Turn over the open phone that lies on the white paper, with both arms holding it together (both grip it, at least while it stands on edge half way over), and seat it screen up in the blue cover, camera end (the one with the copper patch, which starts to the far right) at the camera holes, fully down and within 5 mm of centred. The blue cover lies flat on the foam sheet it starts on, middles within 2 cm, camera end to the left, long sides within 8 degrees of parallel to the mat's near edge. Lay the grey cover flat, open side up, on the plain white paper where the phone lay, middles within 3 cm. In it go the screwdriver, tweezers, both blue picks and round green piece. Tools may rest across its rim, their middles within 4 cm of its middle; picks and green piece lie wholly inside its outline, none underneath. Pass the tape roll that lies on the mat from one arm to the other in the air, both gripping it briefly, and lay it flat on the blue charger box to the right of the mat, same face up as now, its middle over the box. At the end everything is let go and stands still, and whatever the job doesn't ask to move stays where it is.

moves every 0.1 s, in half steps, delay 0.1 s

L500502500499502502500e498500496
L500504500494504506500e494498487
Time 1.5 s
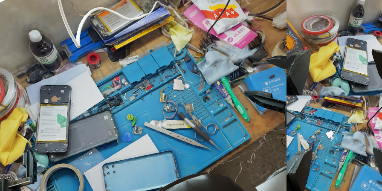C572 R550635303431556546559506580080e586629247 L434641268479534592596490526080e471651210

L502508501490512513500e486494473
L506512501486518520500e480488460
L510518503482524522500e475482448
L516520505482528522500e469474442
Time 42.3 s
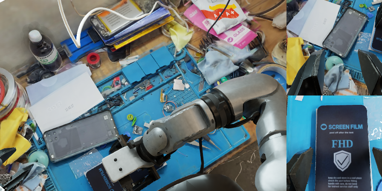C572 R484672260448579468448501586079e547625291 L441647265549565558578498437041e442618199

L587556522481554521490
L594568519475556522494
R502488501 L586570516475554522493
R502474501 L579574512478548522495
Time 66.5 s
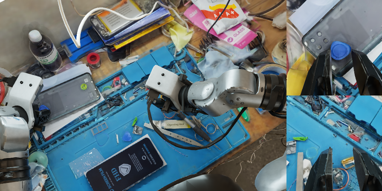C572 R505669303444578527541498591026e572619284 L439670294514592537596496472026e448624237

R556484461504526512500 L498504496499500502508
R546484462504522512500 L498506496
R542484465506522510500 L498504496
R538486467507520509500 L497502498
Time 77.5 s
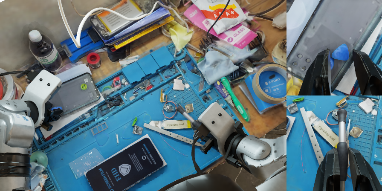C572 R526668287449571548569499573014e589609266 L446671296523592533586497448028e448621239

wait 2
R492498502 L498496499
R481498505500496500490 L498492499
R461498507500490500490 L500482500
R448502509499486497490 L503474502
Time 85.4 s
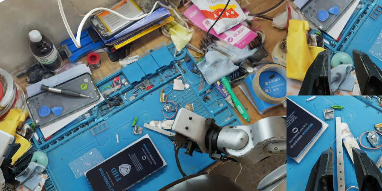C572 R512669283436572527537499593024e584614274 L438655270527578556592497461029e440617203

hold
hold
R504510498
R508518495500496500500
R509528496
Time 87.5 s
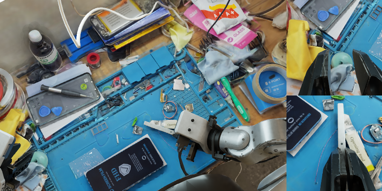C572 R514672283436572525535499594004e584614273 L438655270527578556592497461029e440617203

R493484500
R494492499
R496494500
R496494500
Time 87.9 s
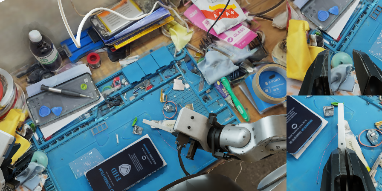C572 R513670283436572525535499594004e584612274 L438655270527578556592497461029e440617203

R496496500
R496496500
hold
hold
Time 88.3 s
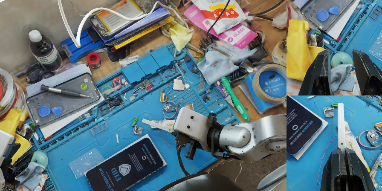C572 R513669283435572525535499594004e584612274 L438655270527578556592497461029e440617203

hold
hold
R489498503
R480498507
R453496512502496501497
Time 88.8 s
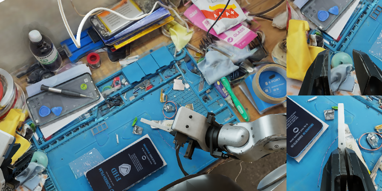C572 R511668283434571525535499594004e582614275 L438655270527578556592497461029e440617203

R436498518501494498497
R417500525502492497497
R415506526500492493497
R405508530501492491497
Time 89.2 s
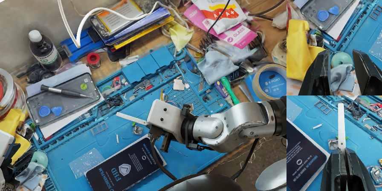C572 R496665287430568523530499595004e572622282 L438655270527578556592497461029e440617203

R398506535501492491497
R398508539501494491497
R398506539501494494497
R405508539500494496497
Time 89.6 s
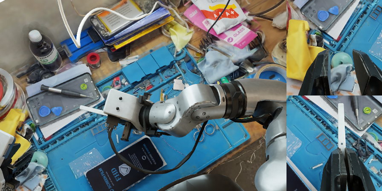C572 R476664291430569518523498597004e552627289 L438655270527578556592497461029e440617203

R408506541504496498497
R415504540505496499497
R419500542505498499497
R425498539505498499497
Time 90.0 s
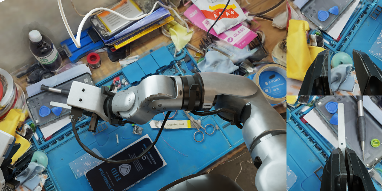C572 R460665295430570515518498598004e536625290 L438655270527578556592497461029e440617203

R429496537504498500497
R437496535506498501497
R443496533506498501497
R456500527
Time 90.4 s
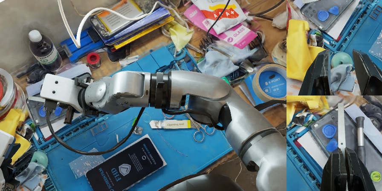C572 R447666299430570513515497599004e524621288 L438655270527578556592497461029e440617203

R470508527504500500497
R486516524
R491520518506500501497
R495514513506498501497
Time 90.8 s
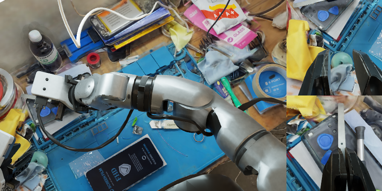C572 R443669301430570513515497599004e517620284 L438655270527578556592497461029e440617203

R495510509
R498502508
R498498508
R499496506504500500514
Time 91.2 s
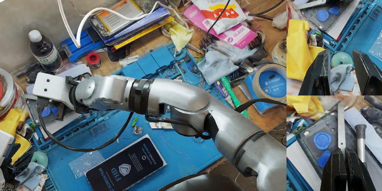C572 R443671301430570513515496599004e516621283 L438655270527578556592497461029e440617203

R499496506504500500512
R497494505504500500508
R496494507
R497494505
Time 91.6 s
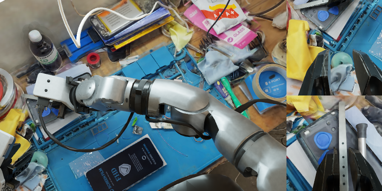C572 R443672301430570513514496599015e516621283 L438655270527578556592497461029e440617203

R497494505
R497494501
R499496502
hold
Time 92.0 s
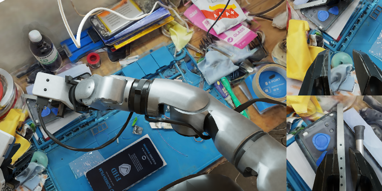C572 R442671302430570514514495599015e516620283 L438655270527578556592497461029e440617203

hold
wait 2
R500496500
R500492500
R500480500
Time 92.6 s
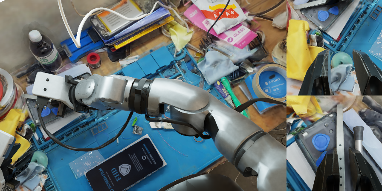C572 R442671302430570514514494599015e516620283 L438655270527578556592497461029e440617203

R498472499
R507468497
R518470497
R540474498494500499500
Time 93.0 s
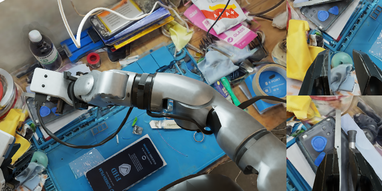C572 R443666304430570516514492599015e519619286 L438655270527578556592497461029e440617203

R557482494490498497500
R578482498490498494500
R587478498490498494500
R598474491489496496500
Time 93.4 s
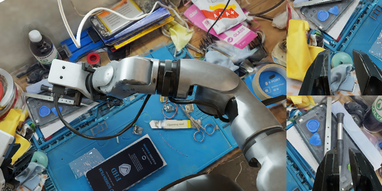C572 R455663306433572515514493599015e530618292 L438655270527578556592497461029e440617203

R611472497490498494500
R617468500490496494500
R608466490489494496500
R586474496490496497500
